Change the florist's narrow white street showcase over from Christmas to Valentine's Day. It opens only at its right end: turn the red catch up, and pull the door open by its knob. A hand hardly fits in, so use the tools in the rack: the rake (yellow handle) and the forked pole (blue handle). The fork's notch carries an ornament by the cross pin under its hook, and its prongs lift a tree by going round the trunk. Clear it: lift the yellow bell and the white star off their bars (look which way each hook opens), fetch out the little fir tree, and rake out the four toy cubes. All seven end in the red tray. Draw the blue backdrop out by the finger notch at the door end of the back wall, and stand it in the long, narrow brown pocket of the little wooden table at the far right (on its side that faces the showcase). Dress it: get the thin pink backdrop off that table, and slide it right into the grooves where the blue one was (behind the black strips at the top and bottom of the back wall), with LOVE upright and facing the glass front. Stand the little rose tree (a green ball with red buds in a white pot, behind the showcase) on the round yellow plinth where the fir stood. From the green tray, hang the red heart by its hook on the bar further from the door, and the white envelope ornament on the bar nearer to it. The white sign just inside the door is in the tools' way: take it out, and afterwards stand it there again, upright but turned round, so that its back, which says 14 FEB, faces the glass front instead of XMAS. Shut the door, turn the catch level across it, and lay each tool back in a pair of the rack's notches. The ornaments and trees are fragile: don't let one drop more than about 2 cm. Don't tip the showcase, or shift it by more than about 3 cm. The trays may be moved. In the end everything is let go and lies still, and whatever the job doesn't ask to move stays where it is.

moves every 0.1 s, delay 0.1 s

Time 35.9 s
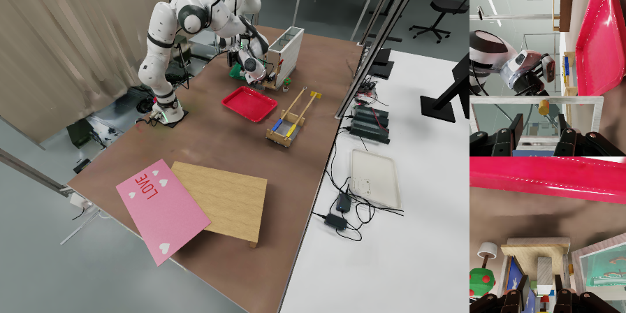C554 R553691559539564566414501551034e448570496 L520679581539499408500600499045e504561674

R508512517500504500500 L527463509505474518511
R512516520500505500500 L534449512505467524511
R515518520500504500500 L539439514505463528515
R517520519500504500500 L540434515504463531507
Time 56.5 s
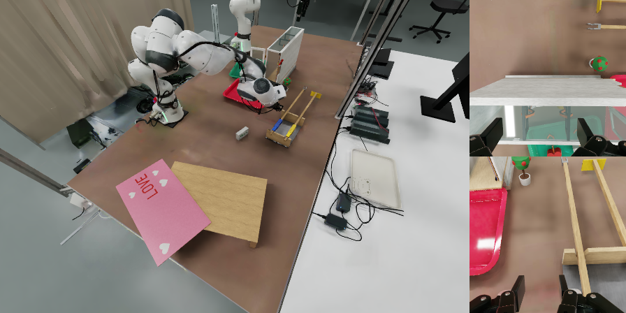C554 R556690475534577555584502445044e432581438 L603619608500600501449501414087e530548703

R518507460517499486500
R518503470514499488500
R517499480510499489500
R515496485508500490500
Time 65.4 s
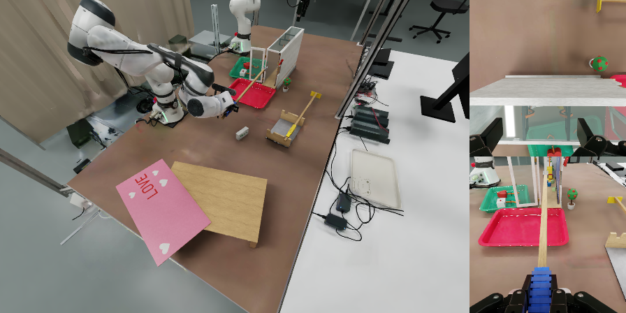C554 R497668460541556572587499451024e370570438 L603619608500600501449501414087e530548703

R501506499
R500504499
hold
hold
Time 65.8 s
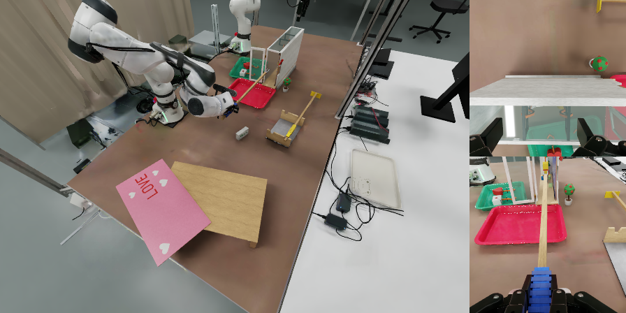C554 R497670460541558570586500449024e372568439 L603619608500600501449501414087e530548703

hold
R500498500
R500498500
R500498500
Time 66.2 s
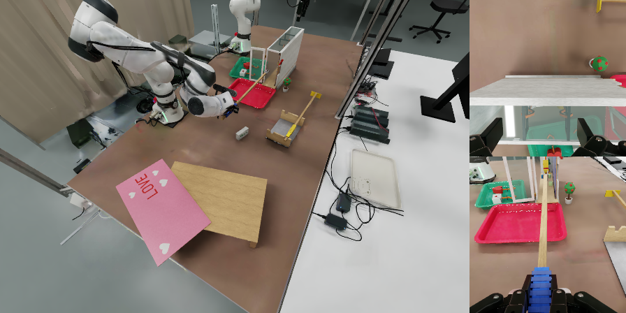C554 R497670460541558570586500449024e372567439 L603619608500600501449501414087e530548703

R500498500
R500498500
R500498500
R500498500
R509498516
R517497532
R527498550
R534500563
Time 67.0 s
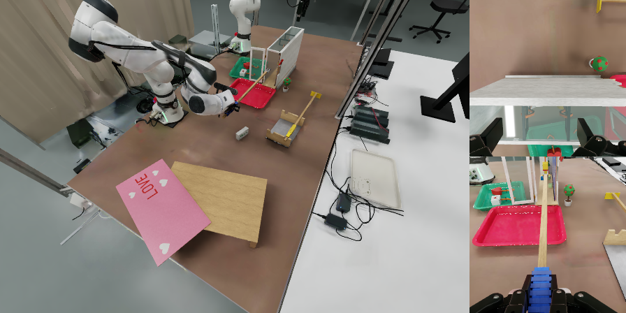C554 R500670465542558570586498449024e375567438 L603619608500600501449501414087e530548703

R537501568
R538501568
R536500562
R535499555
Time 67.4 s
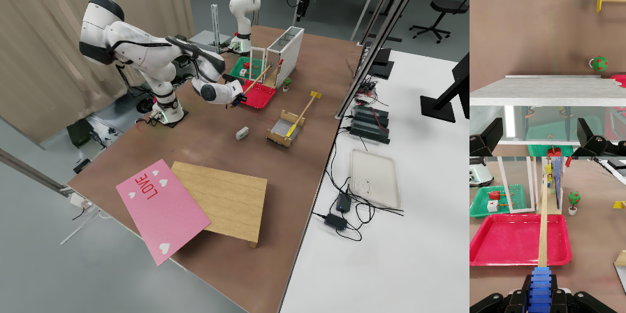C554 R509670483542558570587497450024e382568436 L603619608500600501449501414087e530548703

R529498544502501502490
R524499534503501502490
R520499523503502502490
R517499515503502501490
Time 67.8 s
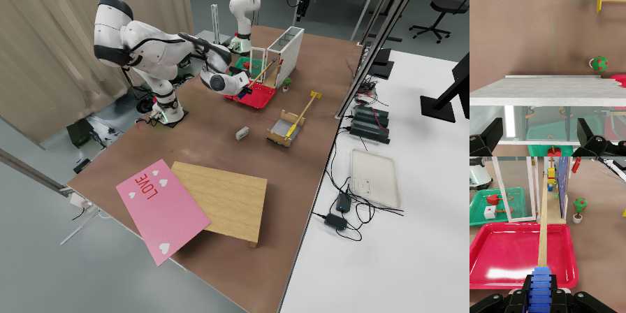C554 R516670498540559570587497451024e393569434 L603619608500600501449501414087e530548703

R515499510503502501490
R513499508503502501490
R511499505503502502490
R509499503503502502490
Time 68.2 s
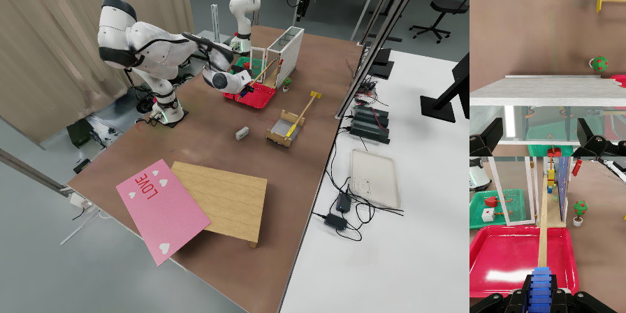C554 R518670501541559570587497451024e396570434 L603619608500600501449501414087e530548703

R508500501503502502490
R507500501503502502490
R507500501503502502490
R507500502503502501490
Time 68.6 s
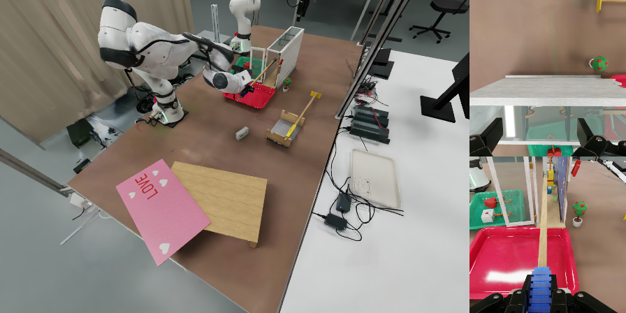C554 R519670501541559570587498450024e396570433 L603619608500600501449501414087e530548703

R506500502
R504500502
R502499501
hold
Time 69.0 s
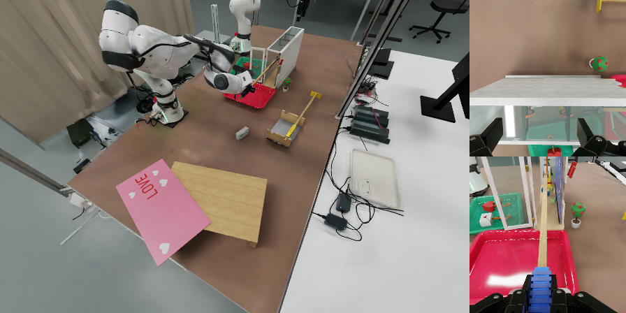C554 R520670502542557571586500449024e397571432 L603619608500600501449501414087e530548703

hold
hold
R499501499
R498501499
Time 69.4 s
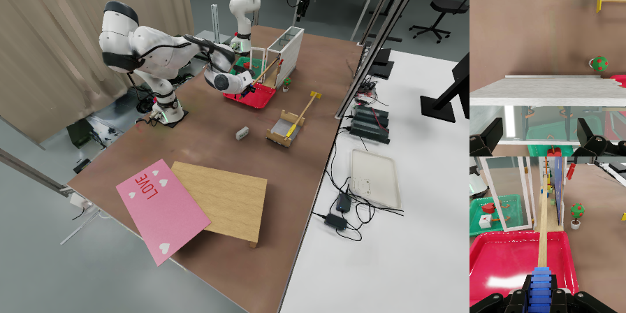C554 R521670502542557571586500449024e397572431 L603619608500600501449501414087e530548703

R498501499
R498501499
R498501499
R498501499
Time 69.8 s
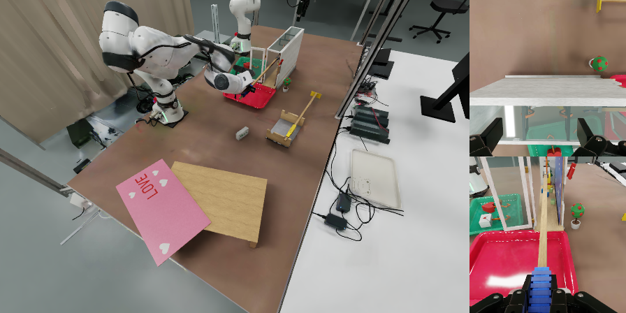C554 R521670502542557571586500449024e398572431 L603619608500600501449501414087e530548703

R502503503
R505505506
R508506510
R510506513
R511503514
R512501513
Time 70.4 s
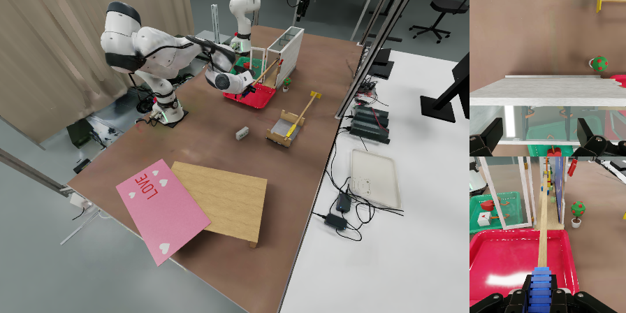C554 R521671504542558570586499449024e400572431 L603619608500600501449501414087e530548703

R511500511
R510499509
R508499506
R506498504
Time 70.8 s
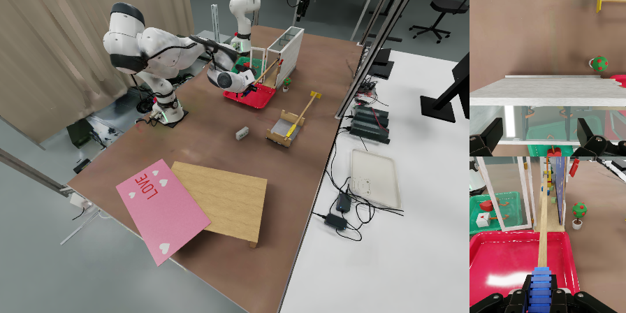C554 R523672506541558570586499450024e403573431 L603619608500600501449501414087e530548703

R505499502
R504499502
R504499502
R504499502
R504499502
R503499502
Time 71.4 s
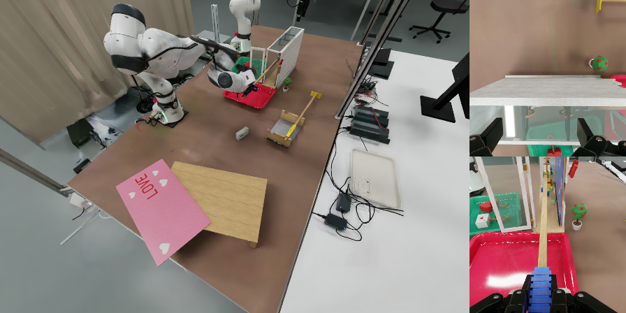C554 R524672507541558570586499450024e404574431 L603619608500600501449501414087e530548703

R502499501
hold
hold
hold
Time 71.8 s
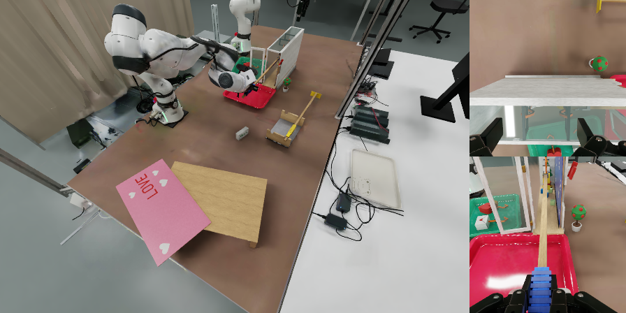C554 R525672507542557571586500449024e405574431 L603619608500600501449501414087e530548703

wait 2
R500500502
R501500503
R502500505
R503500506
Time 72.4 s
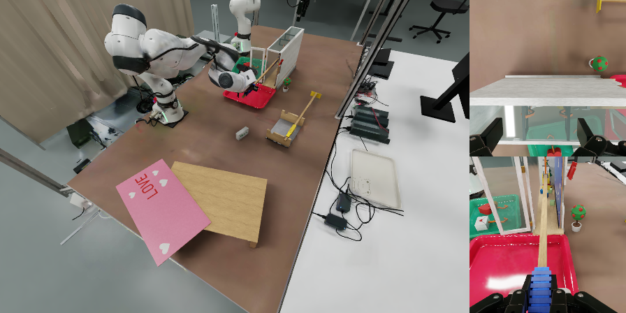C554 R525672508542557571586500449024e405574431 L603619608500600501449501414087e530548703

R504500506
R504500506
R503501504
R502501502
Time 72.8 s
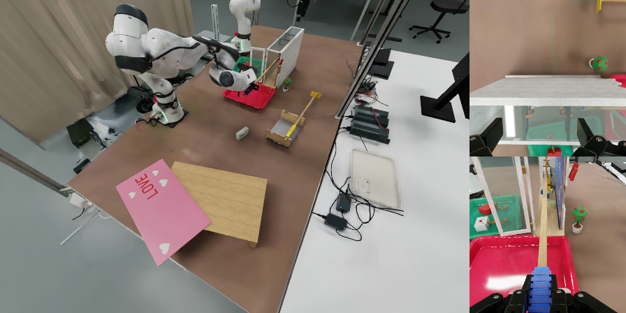C554 R526671510542557571586500449024e406574431 L603619608500600501449501414087e530548703

hold
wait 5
R501500503
R503500505
R505500507
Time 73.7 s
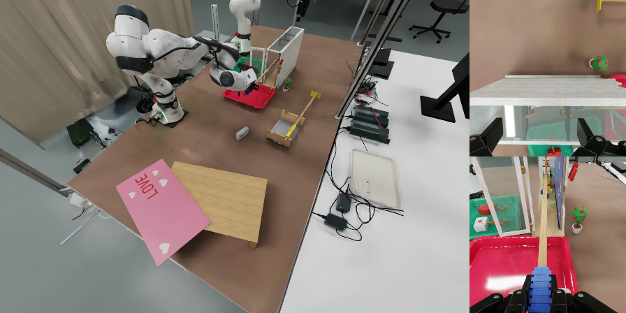C554 R526672510542557571586500449024e408575431 L603619608500600501449501414087e530548703

R506500509
R506500510
R507500510
R507499510
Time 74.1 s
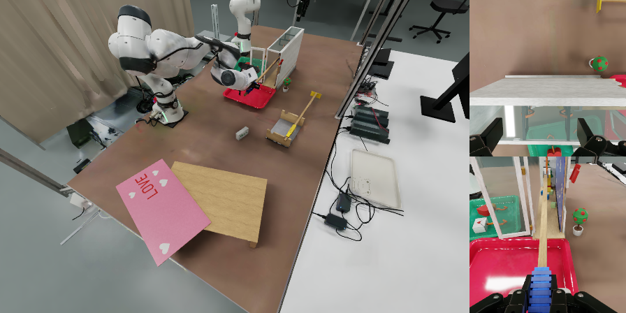C554 R528672513542557571586499450024e410575431 L603619608500600501449501414087e530548703

R508499510
R507499509
R506500508
R504500505
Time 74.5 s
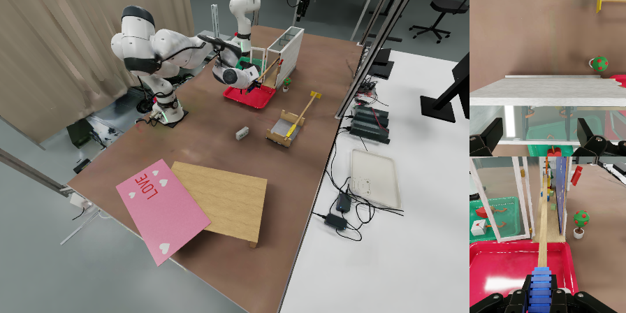C554 R530672516542557571587499450024e413576432 L603619608500600501449501414087e530548703

R502500502
hold
hold
hold
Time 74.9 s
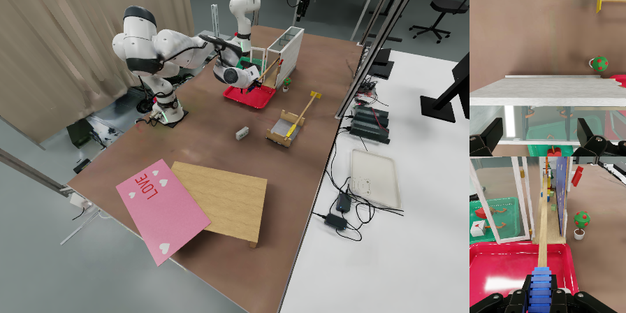C554 R530672517542557571587499450024e414576432 L603619608500600501449501414087e530548703

hold
hold
hold
hold
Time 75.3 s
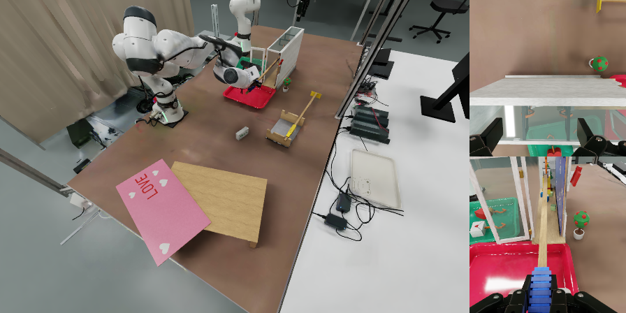C554 R530672517542557571586500449024e414576432 L603619608500600501449501414087e530548703

R499491498499499501490
R497482497499498502490
R497476497498497502490
R495474496498497502490
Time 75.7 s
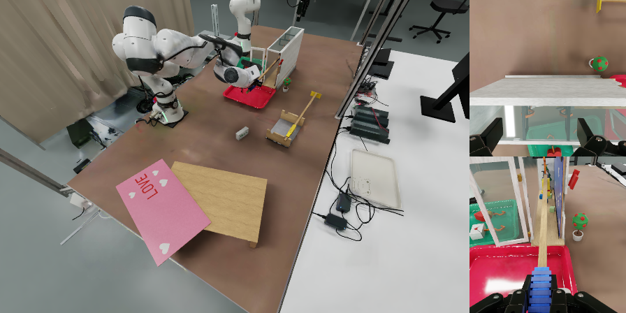C554 R531669517542556571586500449024e414575432 L603619608500600501449501414087e530548703

R496478498496497502490
R497483502496498502490
R501491508496499502490
R504497513496500501490
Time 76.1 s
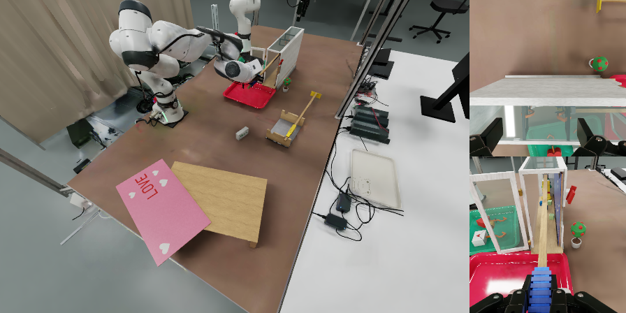C554 R533662518542556571586500449024e411572435 L603619608500600501449501414087e530548703

R505507513497499500490
R507515512498498498490
R505526507498498498490
R504532502499498498490
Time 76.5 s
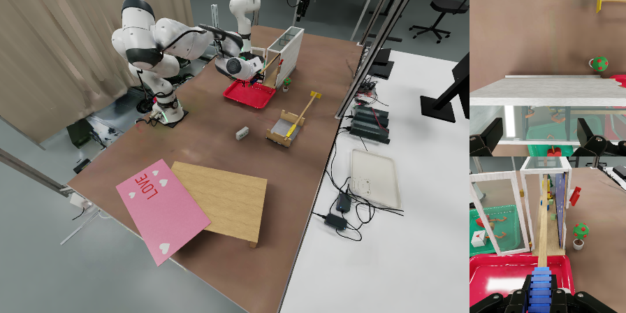C554 R534665522541558570586500450024e415572436 L603619608500600501449501414087e530548703

R493528491500497498490
R483521480502496498490
R474509468500496497490
R466500461499496497490
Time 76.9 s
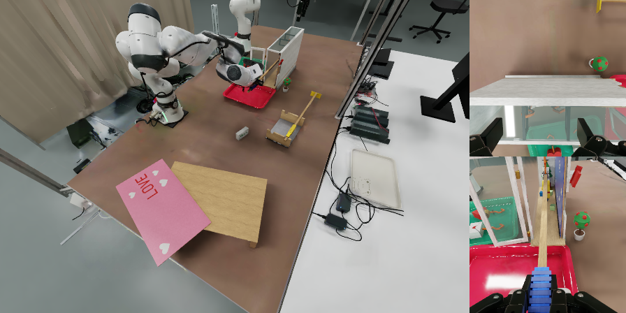C554 R532673518541559570586501449024e415575433 L603619608500600501449501414087e530548703

R458496454498496498490
R453494450498495498490
R448496445498495498490
R445500441497495499490
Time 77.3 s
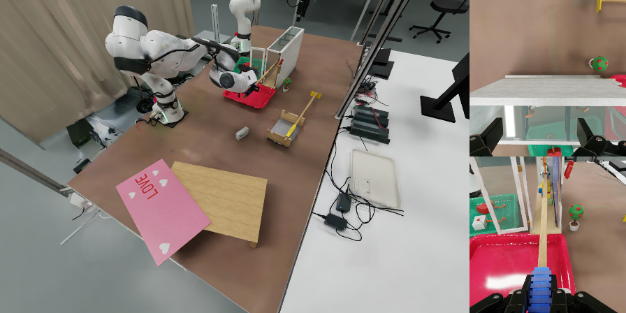C554 R525672504542558570586500449024e403575430 L603619608500600501449501414087e530548703

R445501439497495500490
R446501439497495500490
R446502440497495500490
R446503441497495500490
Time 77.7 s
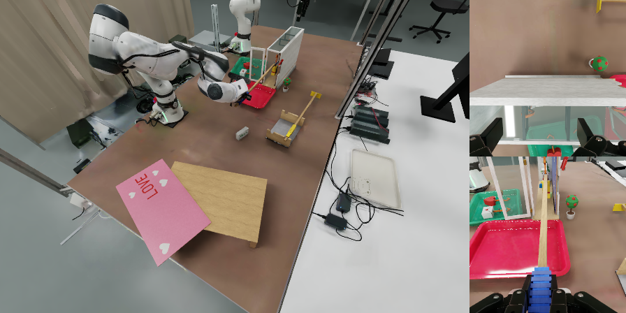C554 R513671484542557571586500449024e385573430 L603619608500600501449501414087e530548703

R446503442498496500490
R448503442498496500490
R450502442498496501490
R451502443498495501490
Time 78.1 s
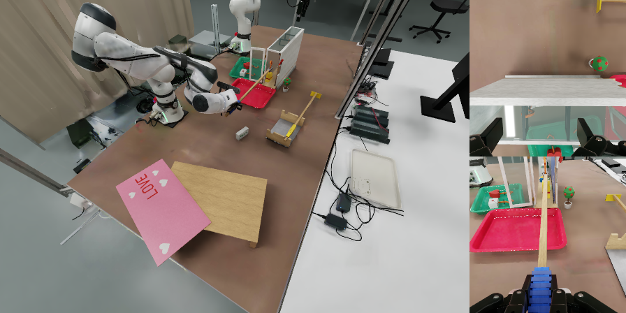C554 R500671465543557570585500448024e371573434 L603619608500600501449501414087e530548703

R454497452496487502490
R457492461494479502490
R466487477492473503490
R474485489490469504490
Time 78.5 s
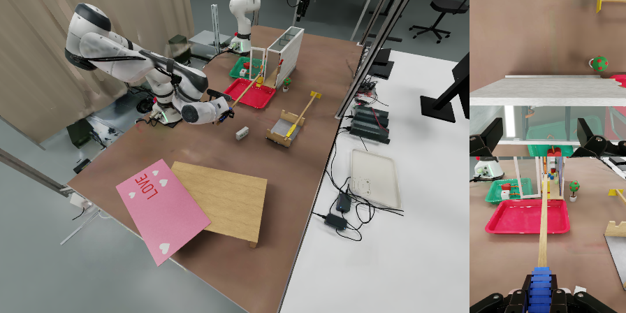C554 R489669449536558573590499456024e366573436 L603619608500600501449501414087e530548703

R480490497489468504490
R483494501489467504490
R485507500491474504490
R485519498494482503490
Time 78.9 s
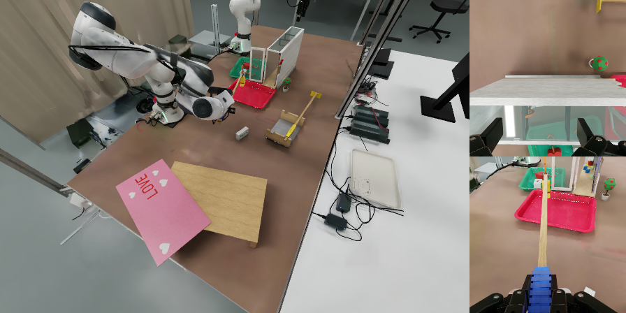C554 R486665449513566574599498484024e372572434 L603619608500600501449501414087e530548703

R485524495496489502490
R484523495498492502490
R486518495499494501490
R489514495499495500490
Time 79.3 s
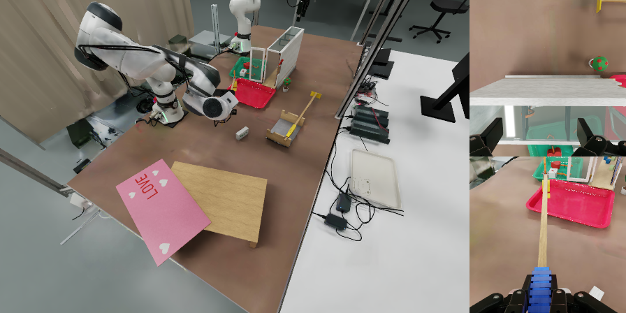C554 R485671449507568573600500490024e377572433 L603619608500600501449501414087e530548703

R491509496499496500490
R493506497499496500490
R493504497499496499490
R493504498499496499490
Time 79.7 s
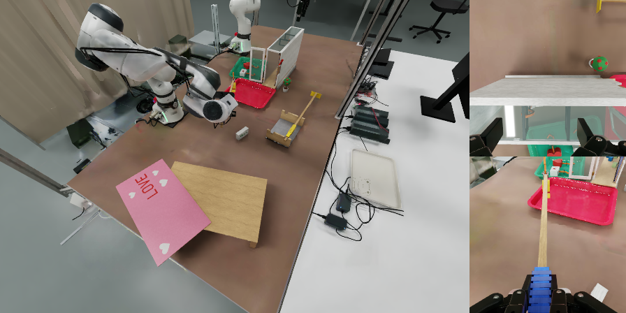C554 R484673448506568573600500491024e378572432 L603619608500600501449501414087e530548703

R493504498499496499490
R493504498499497500490
R493503498
R494502499
R495501500
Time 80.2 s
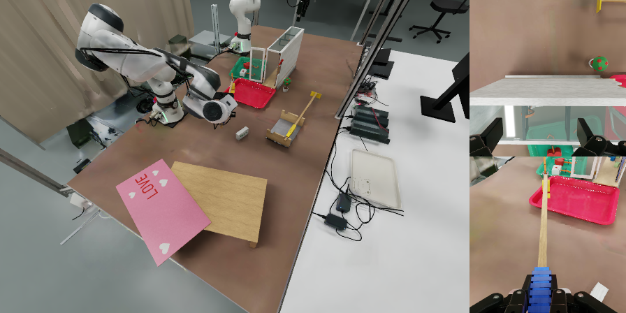C554 R483674447506568573600499493024e378573432 L603619608500600501449501414087e530548703

R496500501
R497499501
R498499500
hold
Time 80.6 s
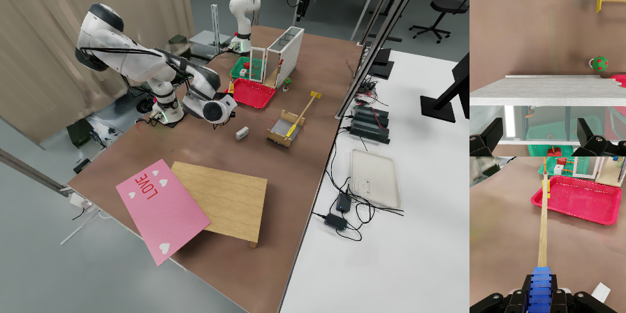C554 R482674448505568573600500494024e378572432 L603619608500600501449501414087e530548703

hold
hold
hold
hold
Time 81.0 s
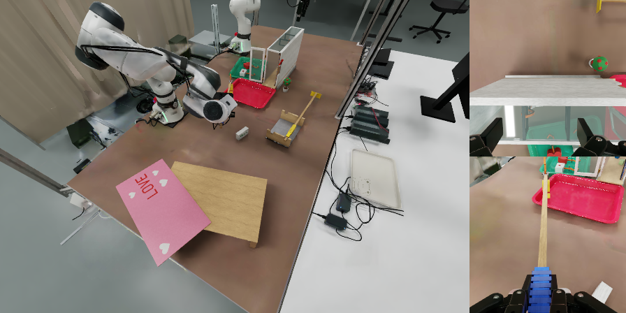C554 R482674447504569572600501494024e379572433 L603619608500600501449501414087e530548703

hold
R501504501
R501509501
R501514502
R502518501
R504519501
R505519501
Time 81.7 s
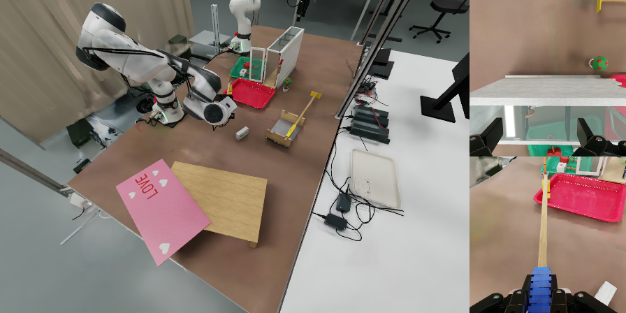C554 R481677448503568573600502495024e380572432 L603619608500600501449501414087e530548703

R506517501
R506515501
R506512501
R505509501
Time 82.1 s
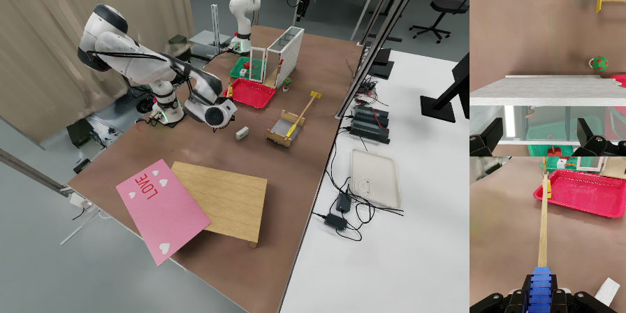C554 R481680447502569573600502495024e381573431 L603619608500600501449501414087e530548703

R505507502
R506506502
R506506502
R506506502
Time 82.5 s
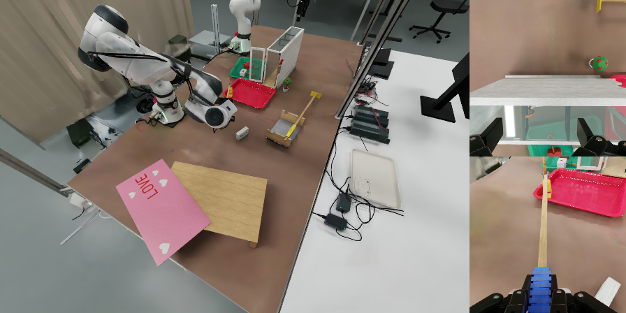C554 R481681447502569572600502495024e381573431 L603619608500600501449501414087e530548703

R505506502
R503505503
R501503503
R501501502
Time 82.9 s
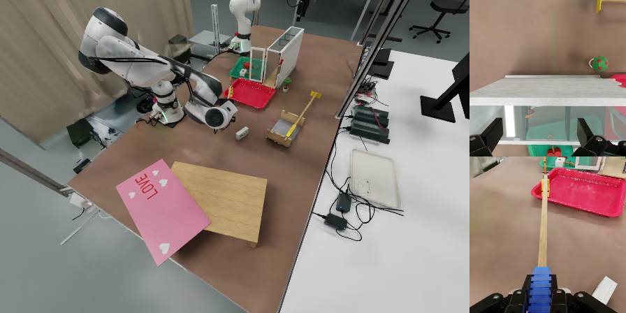C554 R483682448504569573600500495024e381575429 L603619608500600501449501414087e530548703

hold
hold
hold
hold
hold
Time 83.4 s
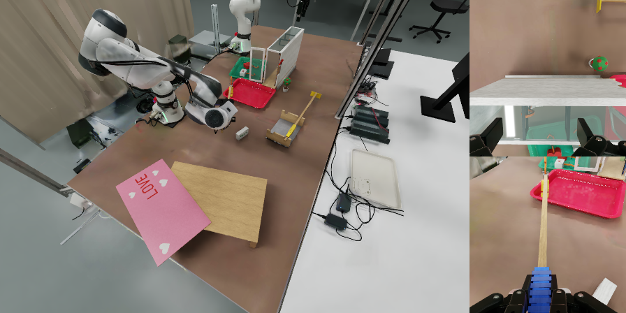C554 R483682448505568573600500494024e380575429 L603619608500600501449501414087e530548703

hold
hold
hold
hold
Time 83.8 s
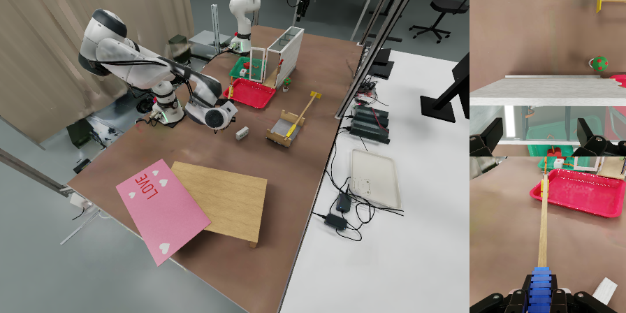C554 R483682448504568573600500494024e380575429 L603619608500600501449501414087e530548703

R498496494500498500490
R496494488501497501490
R496494484
R496494483502498501490
R496496481
R495498480502498501490
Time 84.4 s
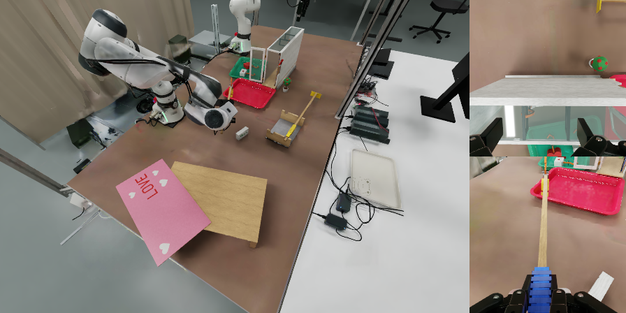C554 R483681444504569572600501494024e381576429 L603619608500600501449501414087e530548703

R495497471502497500490
R495495462503497500490
R495494455503497499490
R496493451504497498490
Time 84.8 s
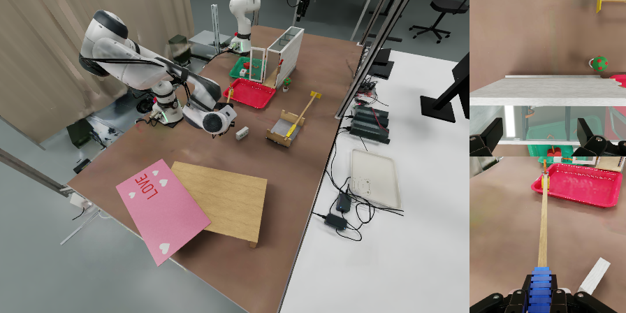C554 R481680435503570571600502493024e381576428 L603619608500600501449501414087e530548703

R505484479505508497490
R514476508507518496490
R522470540509525496490
R524468559509528496490
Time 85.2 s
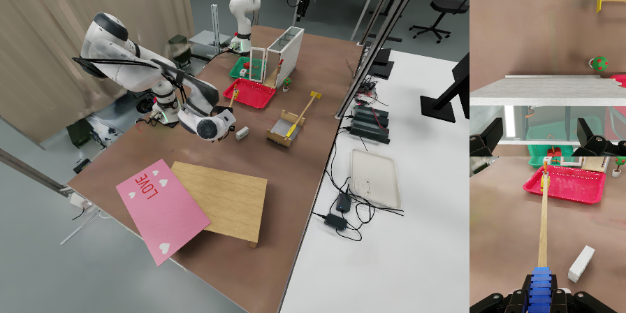C554 R486674430515567573598499480024e378576429 L603619608500600501449501414087e530548703

R523478572508525498490
R523489579507522499490
R526502583506518500490
R529508584505514500490
